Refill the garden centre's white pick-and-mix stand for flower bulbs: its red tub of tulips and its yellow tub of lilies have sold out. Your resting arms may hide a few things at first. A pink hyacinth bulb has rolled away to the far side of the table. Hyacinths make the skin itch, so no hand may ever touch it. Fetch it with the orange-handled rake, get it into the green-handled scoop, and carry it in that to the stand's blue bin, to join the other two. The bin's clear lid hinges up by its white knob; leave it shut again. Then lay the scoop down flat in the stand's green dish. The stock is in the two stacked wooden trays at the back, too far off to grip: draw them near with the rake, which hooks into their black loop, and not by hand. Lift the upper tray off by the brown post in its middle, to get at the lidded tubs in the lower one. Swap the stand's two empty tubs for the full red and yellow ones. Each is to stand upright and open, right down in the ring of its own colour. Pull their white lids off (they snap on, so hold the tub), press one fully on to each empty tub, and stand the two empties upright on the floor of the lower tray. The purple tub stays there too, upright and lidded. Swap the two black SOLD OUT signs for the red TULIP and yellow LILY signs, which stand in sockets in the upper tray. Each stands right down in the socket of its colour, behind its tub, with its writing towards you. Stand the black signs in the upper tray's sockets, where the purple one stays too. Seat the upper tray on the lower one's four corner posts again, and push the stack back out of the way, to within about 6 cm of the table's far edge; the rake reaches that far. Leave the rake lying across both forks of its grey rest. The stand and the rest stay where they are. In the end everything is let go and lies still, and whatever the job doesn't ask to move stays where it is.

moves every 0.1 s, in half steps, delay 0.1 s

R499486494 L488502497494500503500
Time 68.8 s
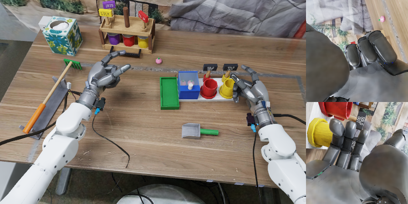C558 R571664382446453570554544571095e593637233 L475653382597497525478540589095e416636249

R501470486500500498500 L473506493491502507500
R488468481499504488494 L436510484479502514492
R474476481498506478494 L409514477470504521492
R438498482496510464483 L388514471465506528490
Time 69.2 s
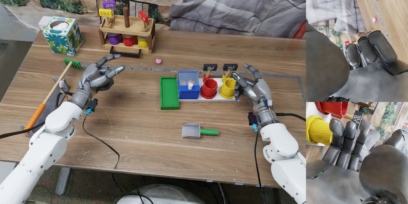C558 R569659379445458572560540569089e595636229 L465656379597509523476551583087e407629246

R416516485493514452486 L382512468461506528494
R392526485493514448478 L378514468459506530491
R382526486492514445485 L378514468459508530494
R382524488492514446480 L376514471459508530490
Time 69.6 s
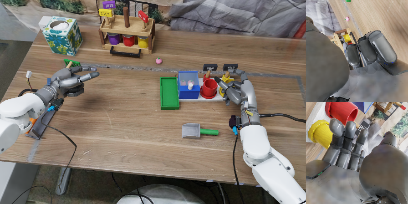C558 R554665377444484581580516558057e591638229 L442660372594533511468568567074e391612245

R386520490493512450488 L373516473459506530493
R409516493494508462489 L373514475461504530490
R429510495495506474495 L375516473459504528494
R460508498498504484500 L379518474459504528491
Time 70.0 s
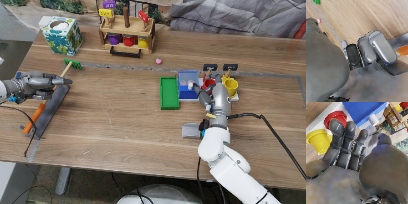C558 R538668376449503586586494551039e582640234 L417665366585553494456577547059e385597252

R474506499499502490500 L383518476460504526494e511474563
R490504499 L395518479462504524488e517488565
Re485506493 L408520481466502520491
Re487506489 L424532484472502517500
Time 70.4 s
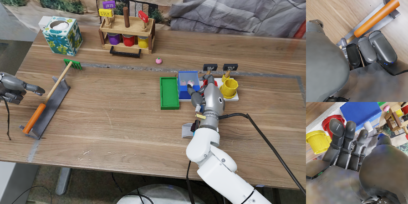C558 R535668376449506586585490551039e578641236 L395669360573564475443577528043e388593263

R502506498 L428548483473502515500
R502506498 L457550488481502508500
L477544494490500505500
L492530497
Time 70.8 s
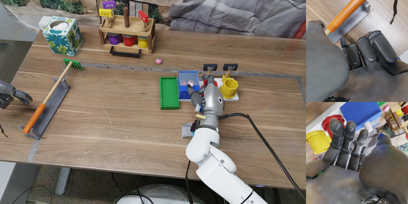C558 R535669375450506586586491551039e577642235 L385678358567565466437575520043e392593273

L496520498
L498510500
L500504500
hold
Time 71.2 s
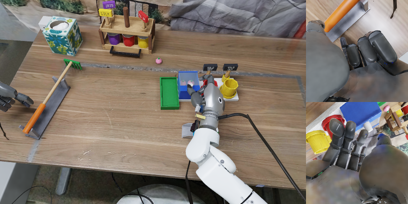C558 R535669375450506586586491551039e576642235 L384680358567565465437575519043e393594274

hold
R497512506 L510512495
R493526513 L521522492500498500500
R490536517 L531532487
R488538519 L533534485
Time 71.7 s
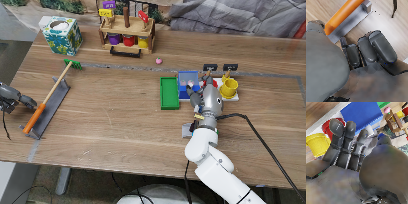C558 R534673377450506586586491550039e575642237 L387683357568565466437575519043e393596273

R490530515 L525526487
R493520511 L517516490
R497508506500498500462 L506506497500500500460
R498502502500498500462e490502497 L502502500500500498460
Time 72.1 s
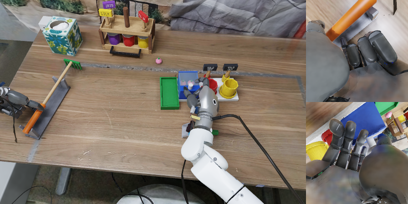C558 R533678379450506586586491551027e572641239 L392688355568565466437575519030e393598270

R500498502500500500487e491502495 L498500500500498500485
R500500500500502500487 L498500500500498500486
R500500500500500500487 L500500500500500500486
R498492502490500501490 L500484500
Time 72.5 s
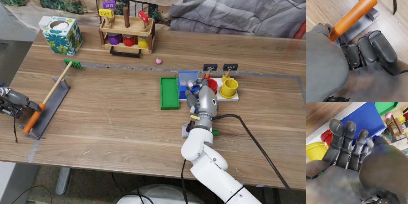C558 R532678379449506586586491551015e571641239 L392688355568565466437575518017e392597270

R500484504480500500490 L498470500
R499474508470500503490 L498454502
R499466512466500503490 L500446504
R500458518464500502490 L523456506500502500490
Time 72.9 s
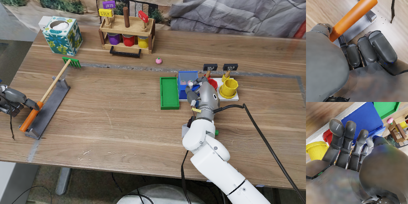C558 R532676380449523583585502552015e571639244 L391681355568565466437575518017e391595269

R498454522462500502490 L543468508500504500490
R499452526464502504490 L579482510500508500490
R499452530468502503490 L598488514502510500490
R501462526480500500490 L612492517502512498490
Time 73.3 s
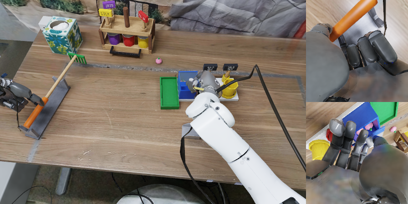C558 R532672382449544574586518549015e571632258 L403677356566566463437575520017e391594270

R500470522490500499490 L612494515502512498490
R502478516494500499490 L610496515502512500490
R502480516496500500490 L612498513500512500490
R502478516492502499490 L612498513500512500490
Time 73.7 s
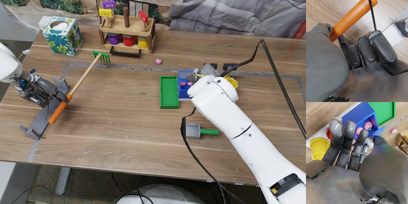C558 R532669384448549570585523547015e572624269 L425677359563565459439575525017e396598275

R504476520488500497490e531420571 L610498515500512500490
R505474526480500498490e516396581 L610498513502512500490
R503472530474500499490 L610496513502512500490
R504470536472500497490 L608498511500512500490
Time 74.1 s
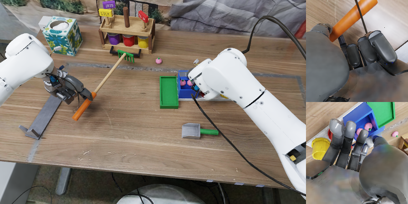C558 R532667386448559562585531543015e575607281 L446677361560566454441575530017e403601282

R505472534472502497490 L604498513500510500490
R505476532476502496490 L579498510500508500490
R507480527479502496490e438390539 L557498506500506500490
R506484523487500495490e444416524 L531498505
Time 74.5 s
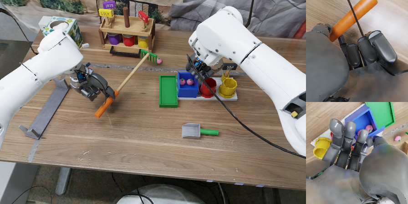C558 R531665390448569550585538536014e568589291 L461677363557565451443575533017e411603288

R508486519493500495490 L521498504
R508490515498500496524 L508500503
R505492512502500496524
R505494510504500498518
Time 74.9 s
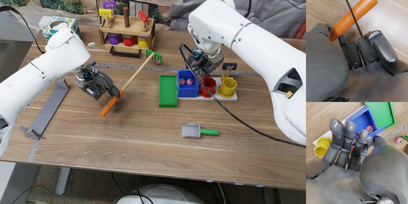C558 R532663392449572546586539534031e560579294 L465677364557565450443575533017e413603289

hold
hold
hold
hold
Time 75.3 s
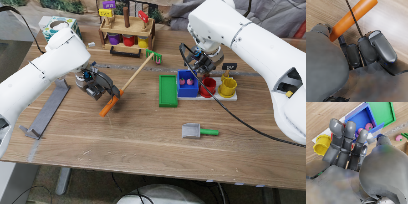C558 R532663393449572546586539534033e559578294 L465677364557566450443575533017e413603289

R507486505
R511474509
R514452515
R514440515
R513442507502496498500
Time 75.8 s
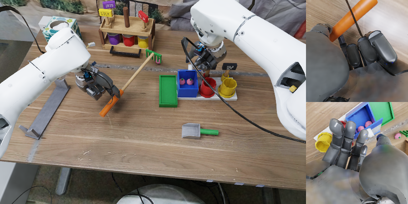C558 R533658394448572546585540534033e561575294 L465677364557566450443575533017e413603289

R510450495504492500500e549464503 Le494488503
R510470479504486502500e586476499 Le494488505
R526480479508480497500 L492498503
R525494467506474499500
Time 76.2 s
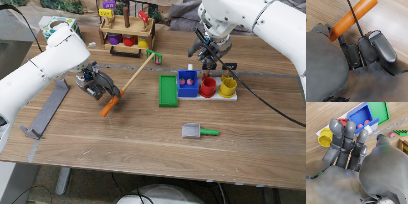C558 R535650391444571543582539542033e573570294 L464677364556566451442574534017e413601290

R516504456504470504500 L504500498
R521512446506466503500
R526516439506462503500e612474454
R528524425506456503500e616470440
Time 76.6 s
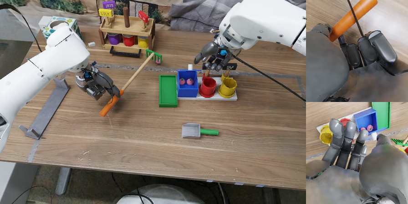C558 R537651383435568534571539559033e592570289 L465677364557566450443575533017e413601290

R538528416508450501500
R539532410508448503500
R534536404507448505500
R533534408505452506500 Le494488503
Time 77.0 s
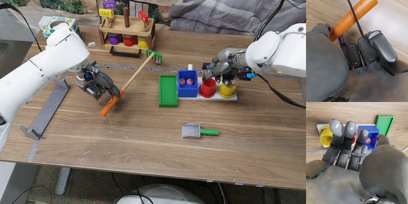C558 R542655368425565513545535583033e612566275 L465677364557566450443575533017e412601290

R531534414504456504500 Le494486503
R528534423505458506500 L494500503
R526536425505460506500
R529552431505464506500 L504500496
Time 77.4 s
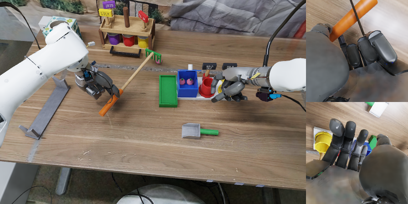C558 R547660353422562491514531594033e623568262 L464677364557566451442574534017e412600290

R527566435504464504500
R523586445502472502500
R518598458500480502500
R509586475498490502500
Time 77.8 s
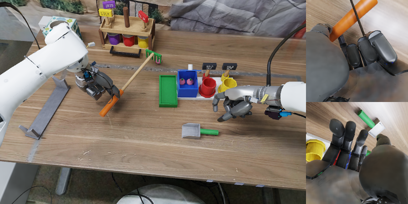C558 R552675341425562475490526596033e626574257 L465677364557566450443575533017e412599290

R505568485e489538509
R500540496e494528505 Le494486505
R496522498 Le494484505
R496506500 L494500505
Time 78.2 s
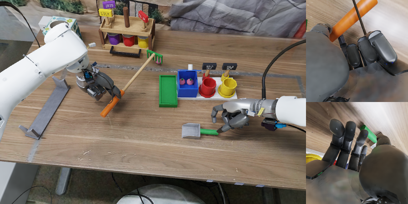C558 R553685339425561473489528595033e624579258 L465676364557566450443575534017e411598291

hold
L504502496
L504500498
hold
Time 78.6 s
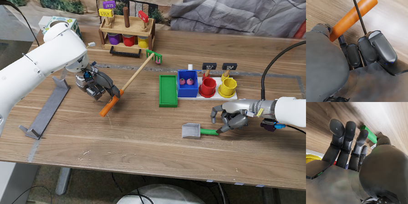C558 R552685339425561473488528595033e624580258 L465677364557565450443575533017e411598291

hold
hold
hold
hold
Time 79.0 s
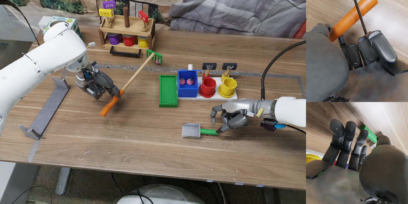C558 R552685340425561473488527595033e624581259 L465677364557566450443575533017e411597291

R500518500 L500482500
R500534498500504500500 L500464502
R499550494 L507430509
R501558492498504498500 L514410517
R501546492 L524392538504502502490
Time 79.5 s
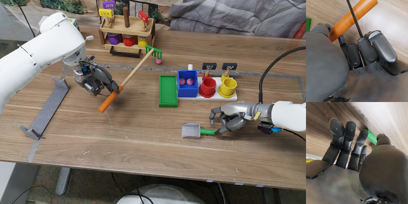C558 R552692340425561476491527596033e622583260 L467666364558564450444576532017e411590294

R499532492 L524388560509502505490
R500516496500502500465 L525416564506500503490
R500508498500502500465 L530450555504500502490
R502504496500500500487 L522510536
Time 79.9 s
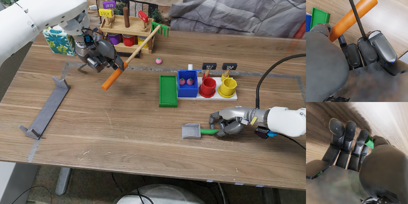C558 R552696340425561476491527596015e621585261 L471650374556567452443574536017e416578300

R502502496500500500487 L519548526
R502502496498500500487 L509598509e525534505
R502502496 L502628502e522548500
R502490498 L494636497
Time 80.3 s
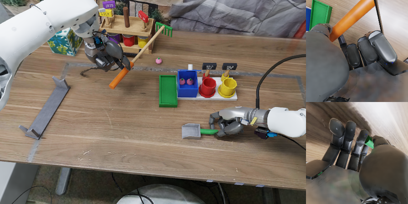C558 R552696339424561476491527596015e622585260 L474664380557568453443573537017e423582303

R502478498 L495628492
R500466502 L501600492
R498462504 L501578494
R498468504 L499556492
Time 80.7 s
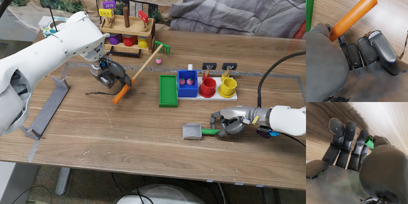C558 R552692338425561475491528596015e623583259 L474684379556568452442573536017e427591302

R498476504 L497544488
R498486504 L488518465496494502490
R498492504 L484496443494492503490
R498496504 L481480432492492503490
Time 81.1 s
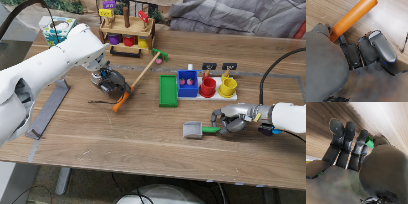C558 R552689339425561475491528596015e624582258 L471688373557568453440573532017e424594300

R498496504 L482476427492492503490e441494472
R500496504 L487476429492492503490e447494473
L479480436494494505490
L486482441494494503490
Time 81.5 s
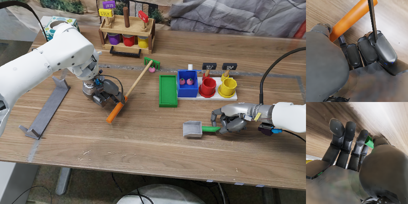C558 R552689339425561476491528596015e624582258 L467684359558566453436573524017e413593294

L490484445494494501490
L490482445496494502490
L482482444496494504490
L479484438494496505490
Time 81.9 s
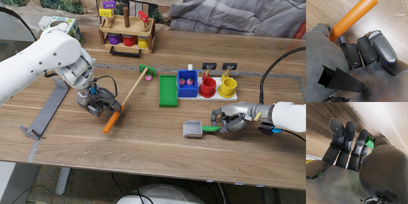C558 R552689339424561476491528596015e624582258 L465681347560565453434574517017e406592289

L483484433492494505490
L486484427492494505490
L484486425494494505490e459462472
L486488423494496505490e459454472
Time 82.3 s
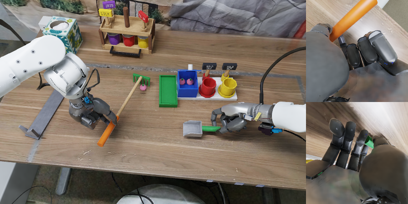C558 R552689339424561476491528596015e624582258 L463677333562563453433573509017e399588284

L488486419492496505490
L494486418490496505490
L494486424492496505490
L495488430494498503490
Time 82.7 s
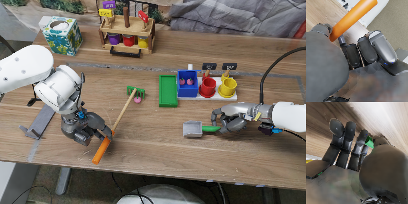C558 R552689339424561476491528596015e624582258 L461674320562562452430572503017e393582279

L495486430494498503490
L497486430492496503490
L497486432492496503490
L493488430492498503490
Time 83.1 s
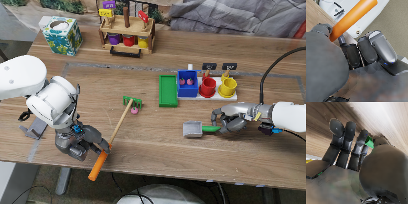C558 R552689339424561476491528596015e624582258 L461671308563562452429571498017e389572275

L495488430492498503490
L497488436492496503490
L496488442494496501490
L495492456
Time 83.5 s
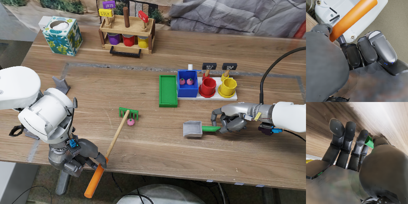C558 R552689339424561476491528596015e624582258 L460669296563560452428569493017e387564272

L499494470496500500490e499478494
L501480490e504470504
L502466498
L497456508500504500490
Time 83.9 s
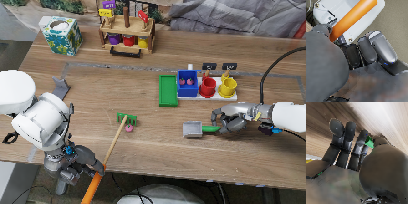C558 R552689339424561476491528596015e624582258 L460666292564559451428569491017e387559270

L491454513502506500490
L471472527504516500490e506464503
L453490535502526498490e509470511
L447500536500528500490
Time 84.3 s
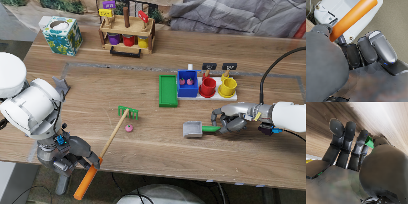C558 R552689339424561476491528596015e624582258 L455659296558560445429570501017e387554270

L453502533500526500490
L463502528500524498490
L468500523500520498490
L474500519500516498490e504484502
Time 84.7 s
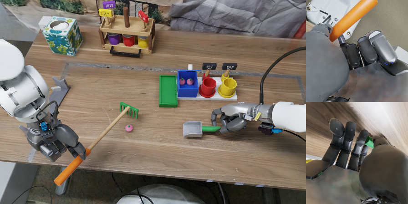C558 R552689339424561476491528596015e624582258 L446660302548560437429570513017e388553271

L476502517500516498490e506476501
L473502513500516498490
L473502511498516498490
L475502513498516498490e506476503
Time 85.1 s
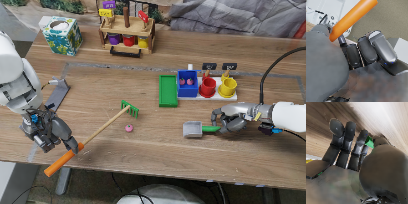C558 R552689339424561476491528596015e624582258 L440661306541561432432570522017e388551271

L475502513500516498490e511466507
L465504516500518500490
L461506516498518500490
R486500503500498500490 L454506525500524498490
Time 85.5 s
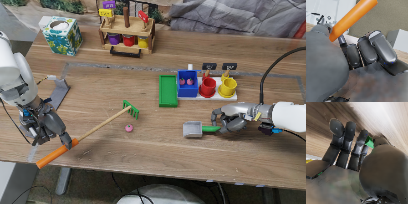C558 R552689339424561476491528596015e623582259 L435661311533561428437571531017e390546272

R471500507500496500490 L447506532500530498490
R441498516500490500490 L435508535500534498490
R422498520500486500490 L428510540500536498490e498510502
R410498525502484500490 L426510542500536498490e494522501
